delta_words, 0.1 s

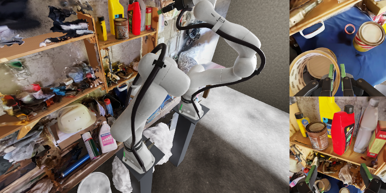R 102 231 1112, -84 40 36, 40 0 92, 85. L -28 769 1008, -23 72 65, 96 7 26, 12. Camera 976, 0 66 75, 100 0 0

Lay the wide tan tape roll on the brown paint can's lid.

R left 1 down 1 away 2 cw 1 tipright 1 open 1 L close 12
